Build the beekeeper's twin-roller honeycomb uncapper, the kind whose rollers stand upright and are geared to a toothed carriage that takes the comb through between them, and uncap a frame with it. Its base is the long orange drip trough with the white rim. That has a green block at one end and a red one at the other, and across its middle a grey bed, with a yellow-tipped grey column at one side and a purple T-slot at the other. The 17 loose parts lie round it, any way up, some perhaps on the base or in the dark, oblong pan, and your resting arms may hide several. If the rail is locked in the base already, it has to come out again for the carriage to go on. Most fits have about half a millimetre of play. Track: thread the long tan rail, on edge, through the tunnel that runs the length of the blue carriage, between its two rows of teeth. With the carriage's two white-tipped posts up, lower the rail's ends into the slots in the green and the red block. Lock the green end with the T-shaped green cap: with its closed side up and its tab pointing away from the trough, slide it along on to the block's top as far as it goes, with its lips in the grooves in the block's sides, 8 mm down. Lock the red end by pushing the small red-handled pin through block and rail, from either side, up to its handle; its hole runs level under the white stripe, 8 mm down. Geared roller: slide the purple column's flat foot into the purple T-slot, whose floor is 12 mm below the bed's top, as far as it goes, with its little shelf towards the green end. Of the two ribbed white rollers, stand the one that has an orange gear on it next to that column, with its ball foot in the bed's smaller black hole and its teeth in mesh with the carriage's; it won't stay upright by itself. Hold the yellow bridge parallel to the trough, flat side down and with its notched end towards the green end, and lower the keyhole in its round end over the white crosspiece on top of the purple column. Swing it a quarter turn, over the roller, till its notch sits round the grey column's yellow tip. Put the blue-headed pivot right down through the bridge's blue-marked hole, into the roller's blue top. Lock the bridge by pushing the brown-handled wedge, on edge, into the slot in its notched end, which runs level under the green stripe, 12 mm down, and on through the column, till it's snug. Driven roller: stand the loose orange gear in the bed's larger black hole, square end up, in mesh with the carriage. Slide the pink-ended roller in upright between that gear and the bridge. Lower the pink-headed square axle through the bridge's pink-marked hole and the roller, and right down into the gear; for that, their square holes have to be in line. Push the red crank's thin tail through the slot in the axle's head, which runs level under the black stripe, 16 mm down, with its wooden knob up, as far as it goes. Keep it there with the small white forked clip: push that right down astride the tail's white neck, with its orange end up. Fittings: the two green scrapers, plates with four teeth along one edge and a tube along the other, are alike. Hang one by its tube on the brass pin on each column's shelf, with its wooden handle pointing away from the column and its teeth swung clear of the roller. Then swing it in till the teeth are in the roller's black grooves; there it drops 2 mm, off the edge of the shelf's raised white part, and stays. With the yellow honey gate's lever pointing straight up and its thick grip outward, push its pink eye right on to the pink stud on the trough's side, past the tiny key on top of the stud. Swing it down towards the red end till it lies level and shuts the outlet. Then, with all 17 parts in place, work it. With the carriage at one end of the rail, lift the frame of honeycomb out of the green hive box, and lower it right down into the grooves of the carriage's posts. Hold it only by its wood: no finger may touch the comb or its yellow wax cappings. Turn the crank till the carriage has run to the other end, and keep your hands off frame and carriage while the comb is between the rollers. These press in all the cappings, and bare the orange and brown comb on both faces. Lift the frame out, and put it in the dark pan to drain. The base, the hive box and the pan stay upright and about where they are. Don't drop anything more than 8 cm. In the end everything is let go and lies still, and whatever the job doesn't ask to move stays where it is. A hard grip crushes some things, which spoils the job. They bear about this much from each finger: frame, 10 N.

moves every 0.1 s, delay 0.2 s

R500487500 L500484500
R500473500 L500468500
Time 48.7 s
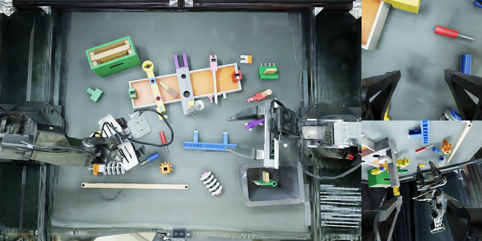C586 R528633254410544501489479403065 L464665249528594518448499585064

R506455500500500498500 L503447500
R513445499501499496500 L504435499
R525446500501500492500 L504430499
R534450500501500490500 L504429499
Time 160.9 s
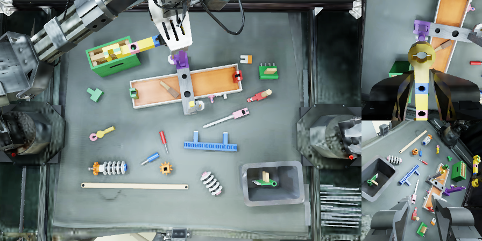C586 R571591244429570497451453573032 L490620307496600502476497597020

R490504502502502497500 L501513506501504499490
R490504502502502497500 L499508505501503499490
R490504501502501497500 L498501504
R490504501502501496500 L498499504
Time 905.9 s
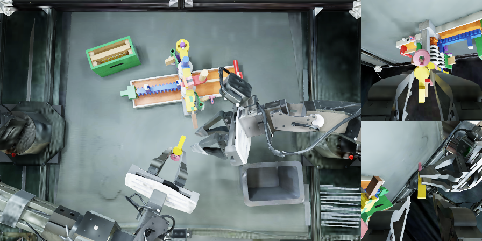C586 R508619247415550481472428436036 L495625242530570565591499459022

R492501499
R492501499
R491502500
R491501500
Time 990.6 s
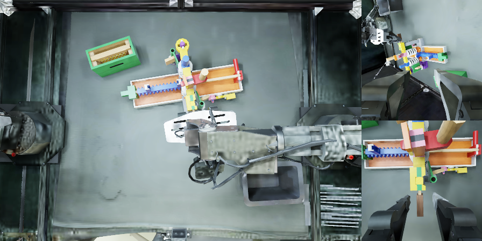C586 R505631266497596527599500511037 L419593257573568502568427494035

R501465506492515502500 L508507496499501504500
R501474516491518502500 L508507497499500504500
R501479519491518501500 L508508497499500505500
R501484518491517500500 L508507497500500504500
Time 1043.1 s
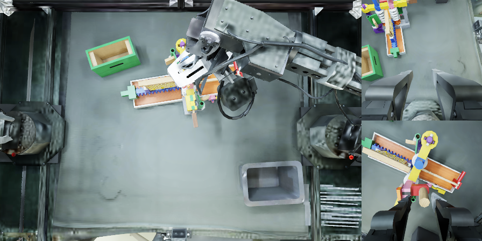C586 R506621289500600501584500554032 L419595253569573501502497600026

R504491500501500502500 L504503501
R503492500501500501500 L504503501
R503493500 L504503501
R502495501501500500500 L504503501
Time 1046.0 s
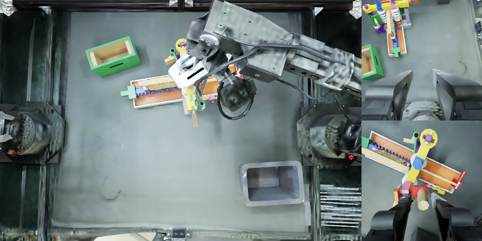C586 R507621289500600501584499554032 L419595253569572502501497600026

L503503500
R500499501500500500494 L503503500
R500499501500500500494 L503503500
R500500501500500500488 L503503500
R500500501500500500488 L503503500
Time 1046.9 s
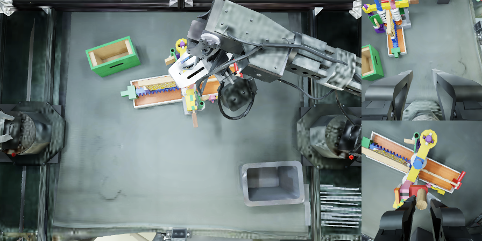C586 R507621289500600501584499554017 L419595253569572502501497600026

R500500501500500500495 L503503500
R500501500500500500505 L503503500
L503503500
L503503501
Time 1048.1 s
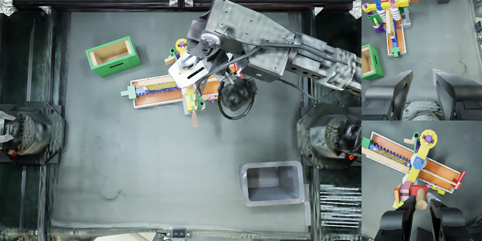C586 R507621289500600501584499554017 L420596253568573502501497600026

L502502500
L502502500
L502502501
L502502500
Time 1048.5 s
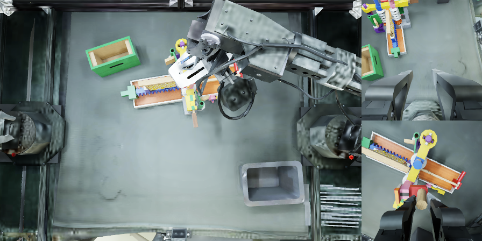C586 R507621289500600501584499554017 L420596253568573502501497600026

L502502500
L502502500
L502502500
L502502500
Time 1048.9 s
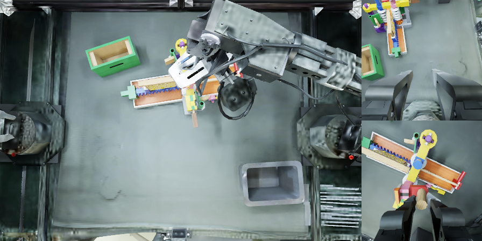C586 R507621289500600501584499554017 L420596253568573502501497600026

L502502500
L502502500
L502502500
L502502500
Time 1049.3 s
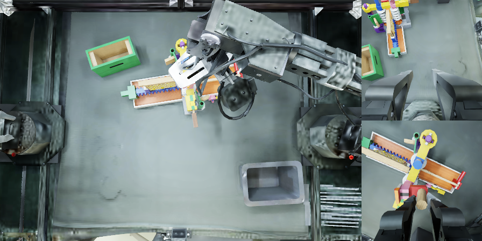C586 R507621289500600501584499554017 L420596253568573502501497600026

L502502500
L502502500
L502502501
R502501498500508500500 L502502500
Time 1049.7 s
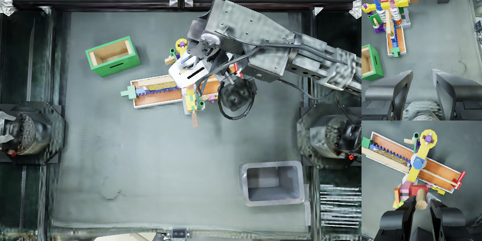C586 R507621289500600501584499554017 L420596253568573502501497600026

R502502497500516500500 L502502500
R503503495500520500500 L502501500
R503504494500521500500
R502505493500521499500
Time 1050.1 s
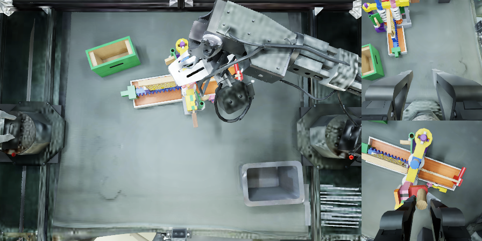C586 R508621290499600501592500540017 L420596253568573502501496600026

R502505492500520499500
R501506491500520498500
R501506490500520498500
R500506490499520498500
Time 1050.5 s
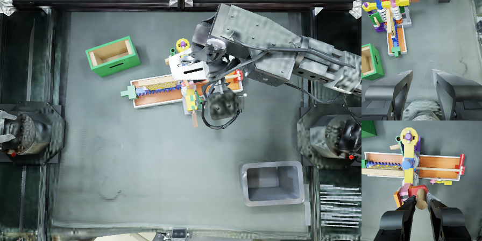C586 R509621289499600502599501513017 L420596253568574502501497600026

R500506489499520499500
R499508488499520498500
R498506487499520498500
R497507487499520498500
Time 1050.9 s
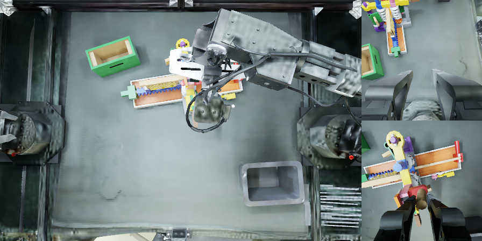C586 R510621288499600502599501485017 L420596253567574502501497600026

R497507487499519498500
R496507487499519498500
R495507487499519499500
R494507487499520499500
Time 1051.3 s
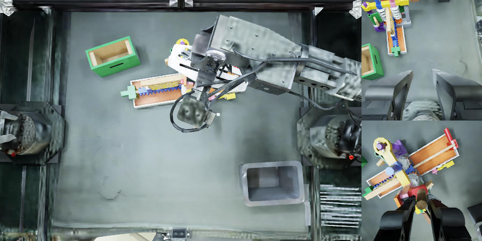C586 R511621287499600501591501458017 L420596253567574502501497600026

R494506488499520498500
R493507489499519498500
R491507489499519499500
R491507490499520499500
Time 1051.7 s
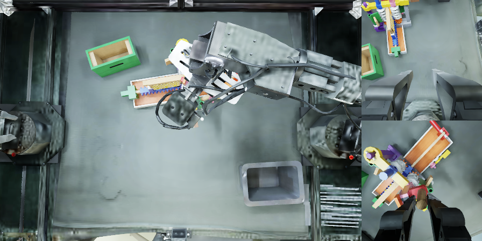C586 R512621285500600501576501435017 L420596253567574502501497600026

R490507490499520499500
R490507490499520499500
R489507490499520499500
R489507491499520499500
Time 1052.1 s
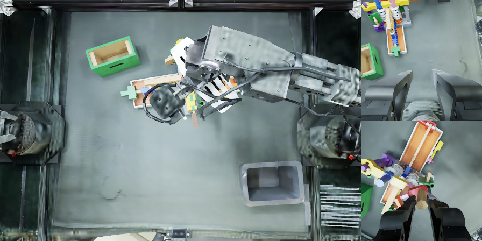C586 R511621283500600501556501417017 L420596253567574502501497600026

R488507492499519499500
R489507493499520499500
R488507494500520499500
R489507496500520499500
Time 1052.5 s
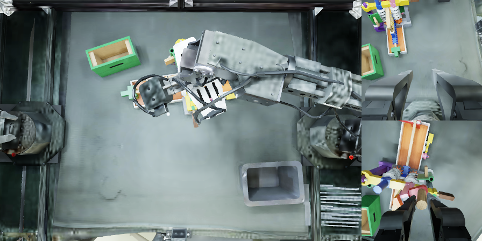C586 R510621280500600500531500405017 L420596253568574502501497600026

R488507497500520499500
R489507498500521499500
R489507498500521499500
R489507499500521499500
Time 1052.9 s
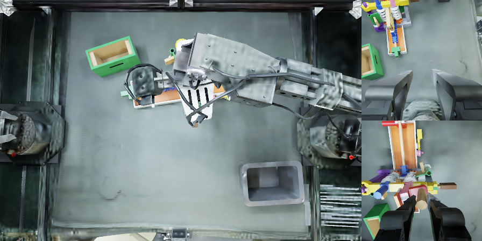C586 R509621279500600500505500400017 L420596253568574502501497600026

R488507500500521499500
R489506501500521500500
R489506502500521500500
R490506503500521499500
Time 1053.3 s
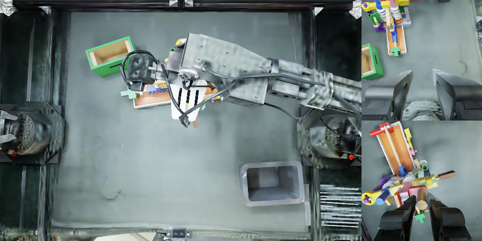C586 R507621278500600499477499403017 L420596253568574502501497600026

R490507503500521499500
R490507503500521499500
R490507504500521500500
R491506505500521499500
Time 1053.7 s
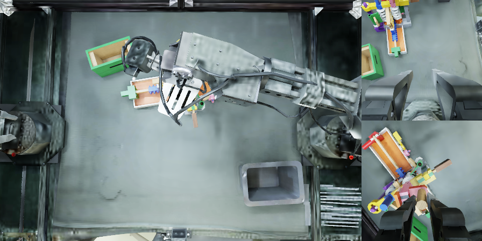C586 R505621277500600499452499412017 L420596253568574502501497600026

R491506505500522499500
R491506506500522499500
R492506507500522500500
R492506507500521500500
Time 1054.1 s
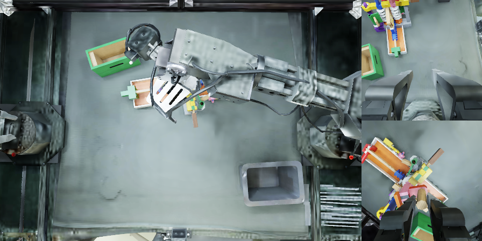C586 R503621277500600499430499428017 L420596253568574502501497600026

R492507508500522500500
R493506509500522500500
R494506509500522499500
R494506509500522499500
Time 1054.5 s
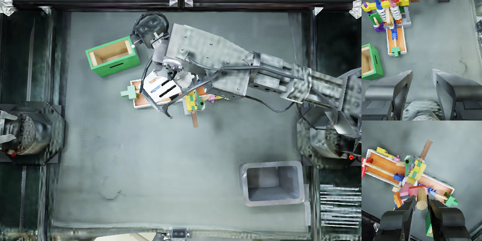C586 R502621277499600499414499450017 L420596253568574502501497600026

R494506510500522499500
R495506510500522500500
R496507511500522500500
R496506512501522499500
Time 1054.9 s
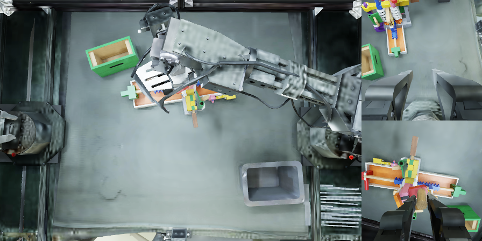C586 R500621278499600498403499475017 L420596253568574502501497600026

R496506513501523499500
R497506513501523499500
R498506513501523500500
R499507513501522499500
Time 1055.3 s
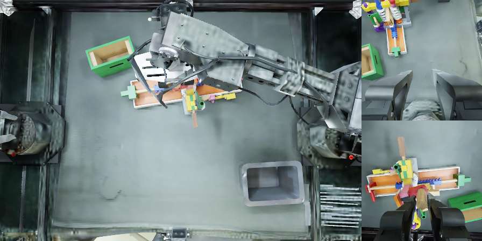C586 R499621279498600498400498502017 L420596253568574502501497600026

R500506514500522499500
R501506514500523499500
R502507515501523499500
R502506515501523499500
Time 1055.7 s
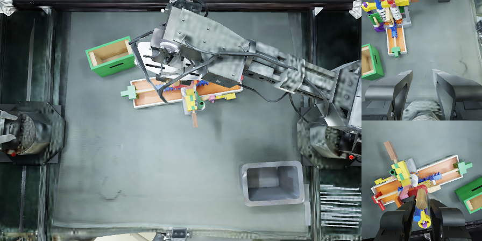C586 R498621280498600498404498529017 L420596253568574502501497600026

R503505515501523499500
R505505514501523498500
R506506513501523498500
R506505512501523498500
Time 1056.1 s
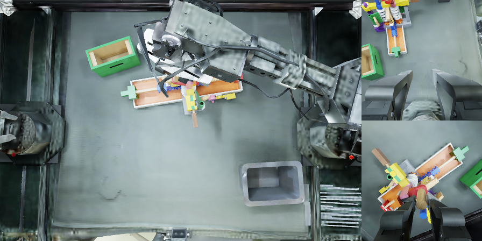C586 R497621282497600499416498554017 L420596253568574502501497600026

R507505512501523498500
R507505511501523498500
R508505511501523498500
R506505509501514498500
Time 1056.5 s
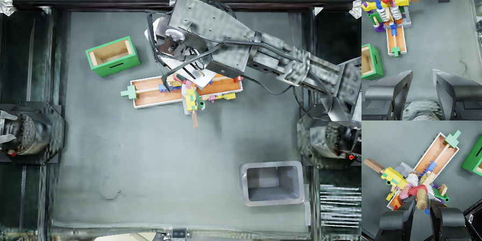C586 R497621284497600499434498575017 L420596253568574502501497600026

R504505506500506498500
R503505505
R503506504
R500500500500500500500
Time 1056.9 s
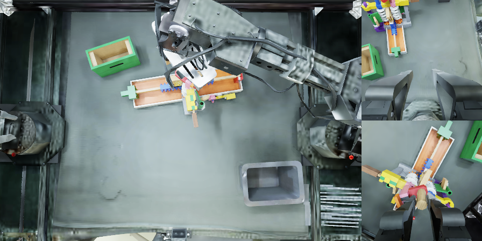C586 R497621285497600499443499582017 L420596253568574502501497600026

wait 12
R500501500500500500514
R500501500500500500513
R500501500500500500508
hold
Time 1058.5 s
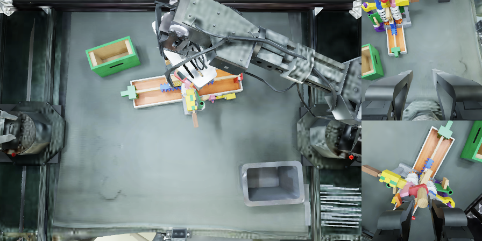C586 R497621285497600499443499582028 L420596253568574502501497600026

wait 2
R499499501500478501500
R500499501501455500500
R499499501501443501500
R498499502501442501500
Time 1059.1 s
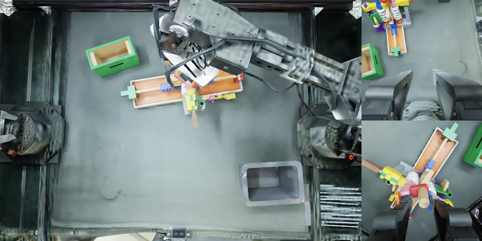C586 R499622285498600499423499564029 L420596253568574502501497600026

R497498502500442501500
R497499502500441501500
R497498503500441502500
R496497503500441502500
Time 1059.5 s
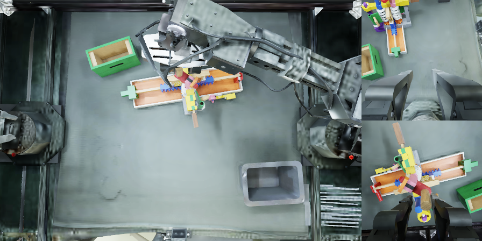C586 R502622286500600498400499491029 L420596253568574502501497600026

R496497502500442502500
R496498501500442502500
R496497501500441503500
R496497500500441503500
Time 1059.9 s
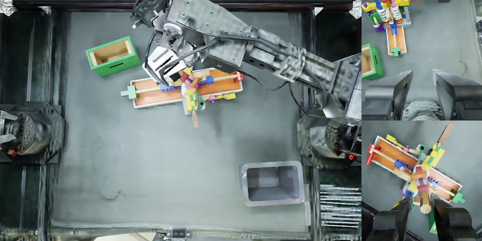C586 R503622289501600498436499424029 L420596253568574502501497600026

R495497500500441503500
R495497499501441503500
R494497499500440503500
R495497497500440502500
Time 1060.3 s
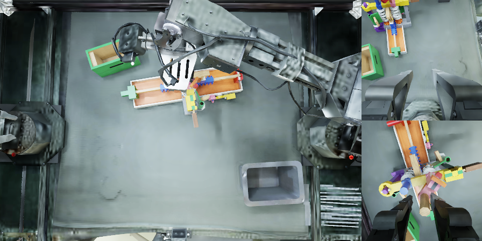C586 R503622293501600499508498400029 L420596253568574502501497600026

R495497496500440502500
R495497495500440502500
R496497495500440502500
R497498495500440502500
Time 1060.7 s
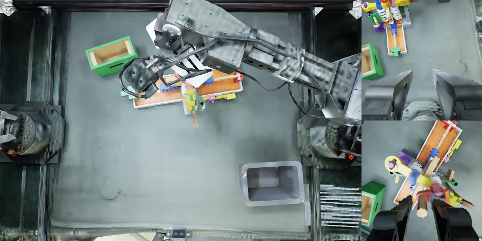C586 R499622295501600500576499435029 L420596253568574502501497600026

R497496495500463502500
R497493495500485503500
R498493494500496502500
R498493494500498502500
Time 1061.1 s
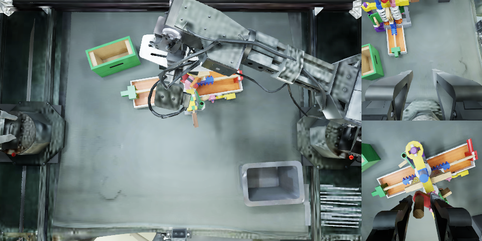C586 R497623294502600500598499480029 L420596253568574502501497600026

R498493494
R498493495
R498493495
R497493495499498503500
R497493495499498503500
R498493495
R498493495
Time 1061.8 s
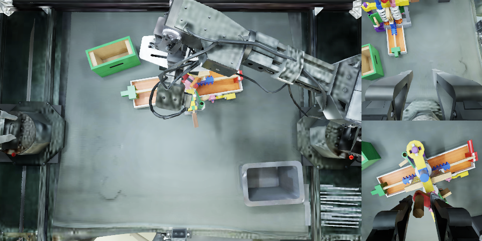C586 R497623294502600500598499481029 L420596253568574502501497600026

R498493496
R498493496
R498493496
R498493496
R498493495
R498494496
R499495496
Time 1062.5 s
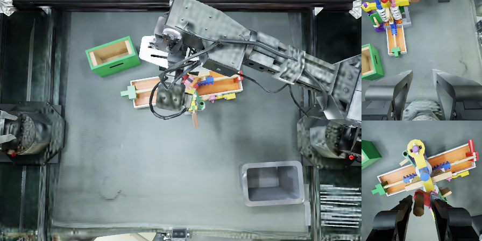C586 R497623294501600500598499481029 L420596253568574502501497600026

R499495497
R499496496
R498495497
R498496497
R499496497
R498496497
R498496497
R499496497500499501494
R498496497500500501494
R499496496500499501488
R498495497500499501488
R498496497500499501492
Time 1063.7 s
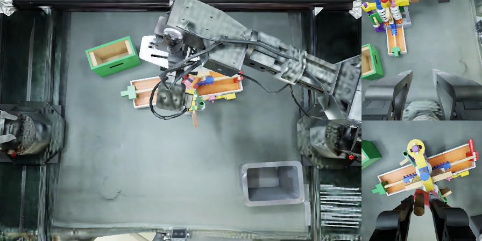C586 R497623294500600500598500481020 L420596253568574502501497600026

R499496496
R499496496
R499496496
R499496496500499501506
R499496496
R499496496
R499496496
R499496496
R499497497
R499497498
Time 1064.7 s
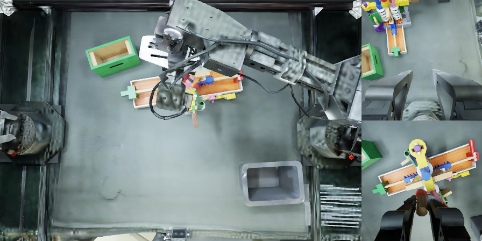C586 R497622294500600500598500481016 L420596253568574502501497600026

R499498498
R499498498
R499498498
R499498498
R499498498
R499498498
R499498498
R499498498
R499498498
R499498498
R500498499
R500498499
R500498499
R500498499
R500498499
R500498499
R500498499
hold
R502498501500507500500
R504499503500514499500
R504501504500514499500
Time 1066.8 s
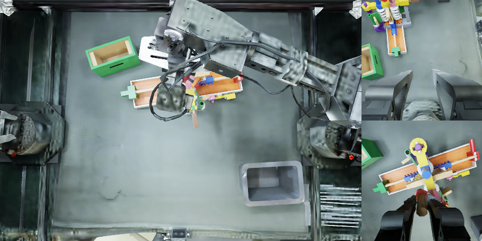C586 R497622293500600501598501480016 L420596253568574502501497600026

R506502505500516499500
R508504506500519499500
R510505507500522499500
R511507507500523498500
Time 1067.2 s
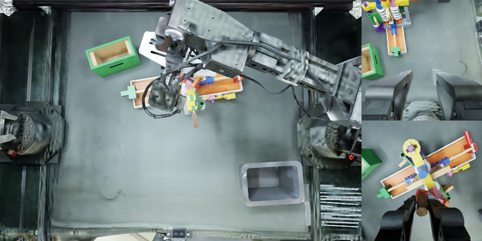C586 R498622294499600501592501462016 L420596253568574502501497600026

R511509507500523498500
R512509506500523497500
R512511505499523497500
R511512503499523497500
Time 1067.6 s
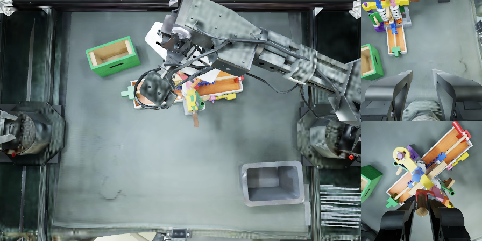C586 R501622295498600501578502438016 L420596253568574502501497600026

R509512501499522498500
R508512500499522498500
R508512499499522497500
R508513498498522497500
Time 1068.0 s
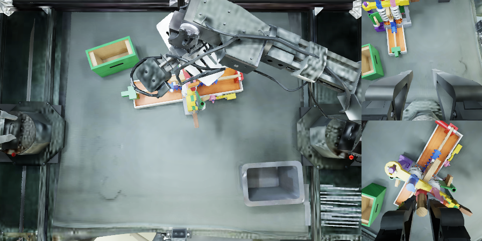C586 R506622296498600501557502418016 L420596253568574502501497600026

R507513497498521498500
R506513496499521498500
R505512496499522498500
R505512495499522498500
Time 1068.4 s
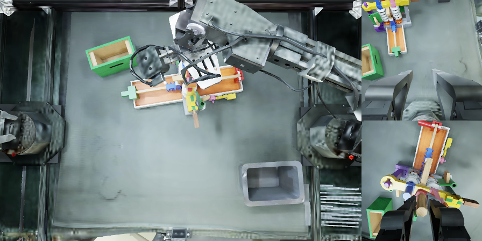C586 R509623295499600501533501406016 L420596253568574502501497600026

R505513494498521498500
R504513494498521498500
R503513494498521498500
R503513494499521498500
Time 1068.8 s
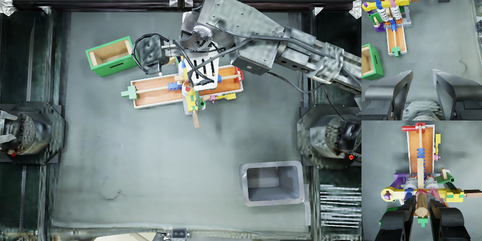C586 R512623293499600501506501400016 L420596253568574502501497600026

R503514493499521498500
R502513492499521498500
R502514492499521498500
R501514492499521498500
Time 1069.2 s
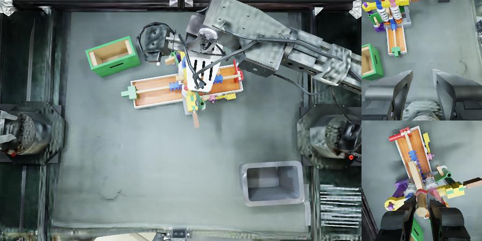C586 R515623291499600500478500402016 L420596253568574502501497600026

R500514492499521498500
R500515491499521498500
R499515490499521498500
R499514491499520498500
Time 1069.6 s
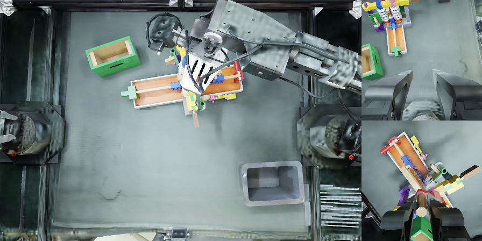C586 R516623288499600500452499413016 L420596253568574502501497600026

R498515490499520498500
R498515490499520498500
R497515491499521498500
R497515491499521497500
